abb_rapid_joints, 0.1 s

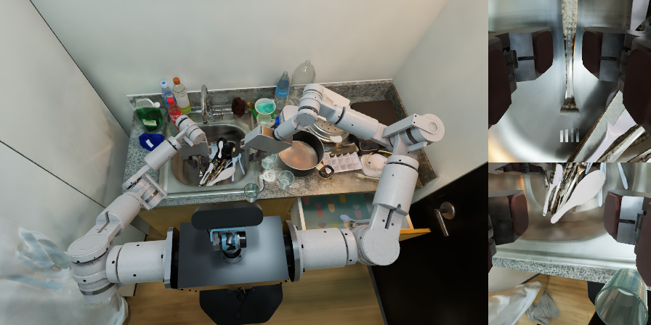R joints 12 62 9 -93 101 74 76, 465 -57 518, 19 45 -87, -11 -87 -48, 80. L joints -138 -96 144 -65 -33 97 -55, 605 190 203, 5 -1 -100, 5 -100 1, 37. Camera -114 -25 1571, 46 -3 -89, -7 -100 0
T_ROB_R: MoveAbsJ [12.3,62.4,8.7,-93.2,101.4,74.1,75.6], vmax, fine, tool0;
T_ROB_R: g_MoveTo 80.2;
T_ROB_L: MoveAbsJ [-137.9,-95.9,143.9,-64.9,-32.6,97.0,-55.4], vmax, fine, tool0;
T_ROB_L: g_MoveTo 37.0;

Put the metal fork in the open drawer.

T_ROB_R: g_MoveTo 80.0;
T_ROB_L: MoveAbsJ [-137.7,-95.9,144.2,-65.1,-32.5,96.9,-55.3], vmax, fine, tool0;
T_ROB_L: g_MoveTo 35.1;
